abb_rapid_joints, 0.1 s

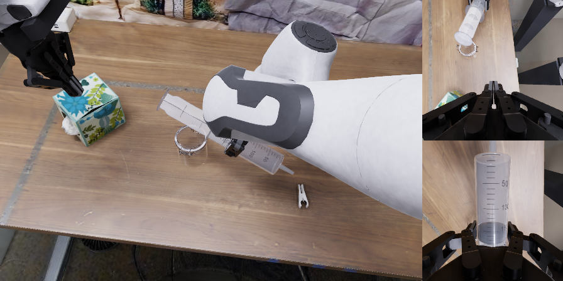R joints 6 -2 17 -138 25 145 67, 473 -18 199, 7 28 -96, -95 32 2, 46. L joints -2 -12 16 -124 -18 102 68, 456 282 349, -6 -38 -92, -100 9 3, 1. Camera 14 -15 885, 55 6 -83, 11 -99 0
T_ROB_R: MoveAbsJ [5.9,-1.7,17.1,-138.1,24.9,144.6,67.3], vmax, fine, tool0;
T_ROB_R: g_MoveTo 45.9;
T_ROB_L: MoveAbsJ [-2.2,-12.3,15.8,-123.6,-17.9,102.3,67.6], vmax, fine, tool0;
T_ROB_L: g_MoveTo 1.2;

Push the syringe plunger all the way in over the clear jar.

T_ROB_R: MoveAbsJ [6.6,0.4,17.5,-135.5,30.5,145.6,62.4], vmax, fine, tool0;
T_ROB_R: g_MoveTo 5.7;
T_ROB_L: MoveAbsJ [-2.5,-8.3,17.6,-118.4,-21.4,98.8,70.7], vmax, fine, tool0;
T_ROB_L: g_MoveTo 0.0;
